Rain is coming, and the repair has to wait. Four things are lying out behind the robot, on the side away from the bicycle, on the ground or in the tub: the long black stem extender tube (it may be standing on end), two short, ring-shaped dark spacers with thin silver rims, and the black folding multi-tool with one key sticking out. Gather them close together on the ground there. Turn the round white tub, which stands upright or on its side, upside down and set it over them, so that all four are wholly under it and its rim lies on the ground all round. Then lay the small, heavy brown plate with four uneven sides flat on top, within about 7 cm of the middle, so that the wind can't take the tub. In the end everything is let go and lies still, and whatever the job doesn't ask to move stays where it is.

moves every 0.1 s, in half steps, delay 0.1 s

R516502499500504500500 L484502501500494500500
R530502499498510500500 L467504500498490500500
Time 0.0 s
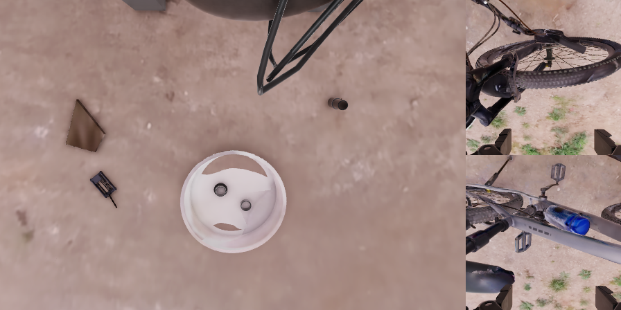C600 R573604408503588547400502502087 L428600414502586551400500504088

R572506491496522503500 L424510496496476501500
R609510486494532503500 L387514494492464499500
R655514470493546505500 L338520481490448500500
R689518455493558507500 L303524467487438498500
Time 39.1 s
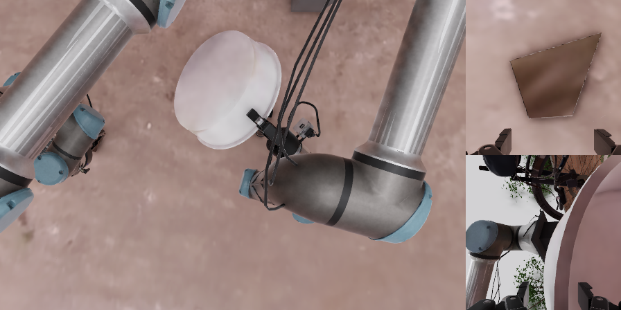C600 R508749238433466566470594518059 L397801207500600500557500582087

R590564481431532525516
R605590473427538536507
R614608465425542544500
R618630454425548548500 L498514500
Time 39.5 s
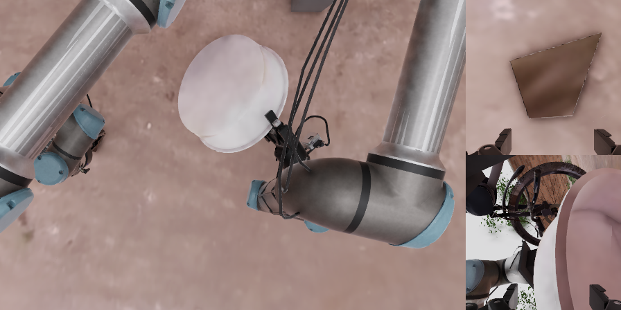C600 R518756237445481581463593496078 L397801207500600500557500582087

R620646447428550552500 L496526503
R615658440430552551500 L492560503
R608666435432550551500 L489588506
R594664436438546548500 L491600504
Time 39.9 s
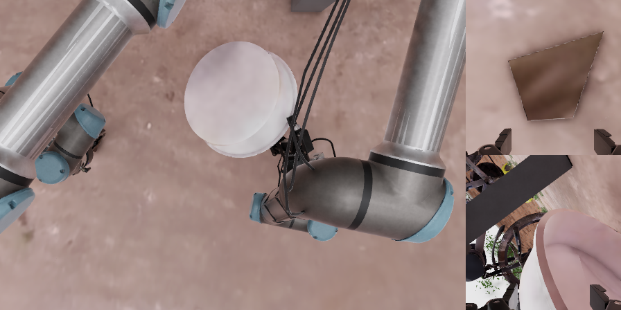C600 R532772231465498594442579480078 L397804207500600500557500582087

R582660438441542545500 L492604503
R567650445448534536500 L493586505
R556640451453528531500 L489570508
R539618460461518519500 L484548511
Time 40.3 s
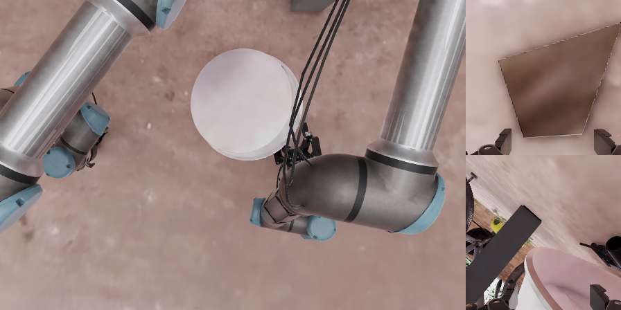C600 R542792224481517597424560474078 L396816208500600500557500582087

R529600470465512510500 L478530514
R518578478474506505500 L482516511
R512562486480502502500 L485508509
R511540484488502500500 L491504506500502500460
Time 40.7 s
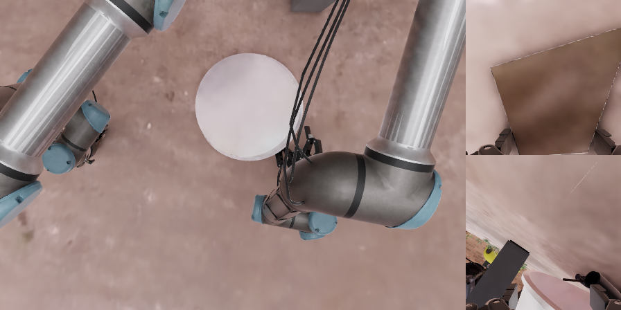C600 R546805220485530594419551471078 L394821209500600500557500582087

R514524479494500499500 L494502503500502500460
R520512466 L496500503500502500460
R524506455
R531502446 L500488502507500495460
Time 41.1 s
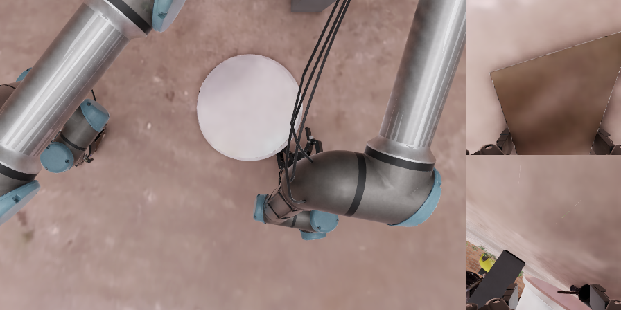C600 R548809218485534593419550469078 L393821210500600500557500582086

R536500439 L500482502514500489460
R538500432 L500468502533500478460
R540498430 L497456496547500467490
R538484432496500499510 L495448493563500456490
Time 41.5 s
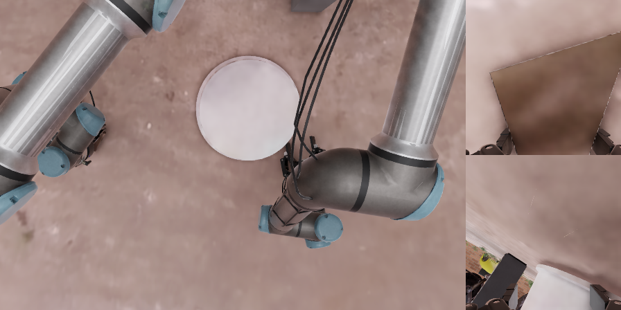C600 R552809211485534593419550469078 L393820210505600507557492582086

R535470437491500498510 L494440489574500448490
R531442446481500497510 L489436486581500444490
R526416451473500495510 L486434480585500442490
R521390458462500495500 L484434477585500442490
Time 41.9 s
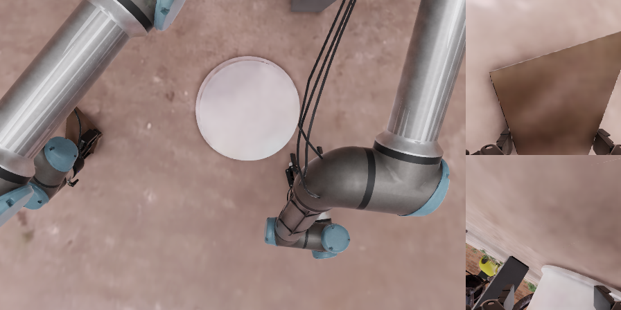C600 R556806204485537592419549467086 L393815209524591533553459575086

R516374467454500492500 L483438475585500440490
R512378475454500492500 L486440478570500451490
R509388482456500494500 L489440482556500461490
R506418489469500496500 L494452489538500473490
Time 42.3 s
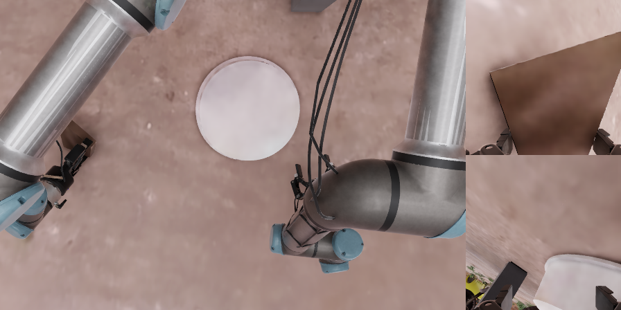C600 R558793199487552584421545459088 L391809207541570559540428557086

R503446493479500496500 L497466494523500484490
R501468496487500498500 L499480496513500492490
R501482496494500499500 L500490498506500497490
R499490496 L500494498
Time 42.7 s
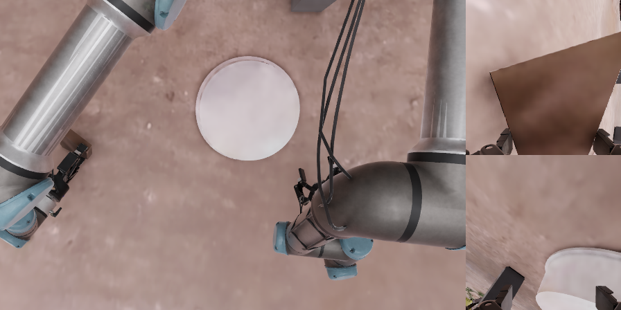C600 R559786198487561579421542455088 L390804206547558566534418547086

R499494496
R500496498
hold
hold
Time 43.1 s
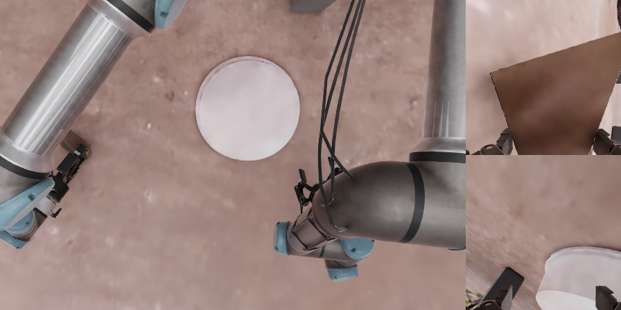C600 R559785198487561578421542454088 L390804206547557567533418547086

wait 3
L500486500
L500470500
L500434500
L500400500
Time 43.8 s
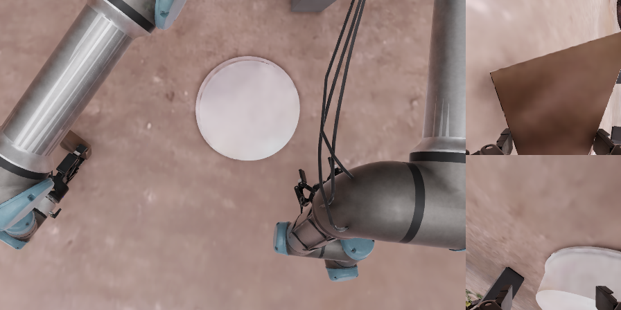C600 R558784198487562578421541454088 L390802206547557567533418547086

L517358503
L534326506500498500490
L583330511500496500490
L627342515500494498490
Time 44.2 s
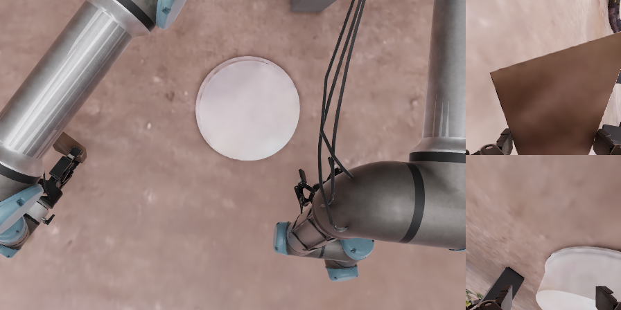C600 R558785198487561578421542454088 L391787206547558567533418547086

L671386522500492498490
L702426526500492500490
L721458529500490500490
L731480529500490500490
